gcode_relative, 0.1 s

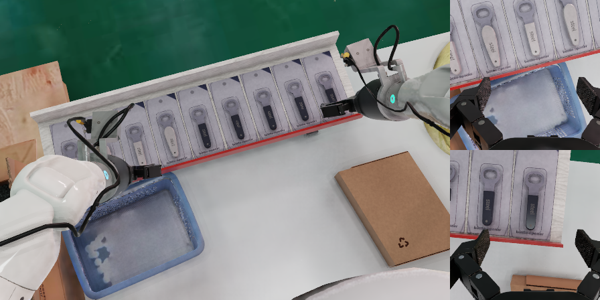R 552 -278 171, 39 6 -92, 10 -99 -2, 97. L 519 188 196, 29 -11 -95, -23 -97 5, 97. Camera 226 73 1201, 27 -7 -96, -27 -96 0

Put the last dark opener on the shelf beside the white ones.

T1 G91 G1 X0.0 Y0.0 Z0.0 A0.0 B0.0 C0.0 S97.0
T2 G91 G1 X0.0 Y0.0 Z0.0 A0.0 B0.0 C0.0 S97.2
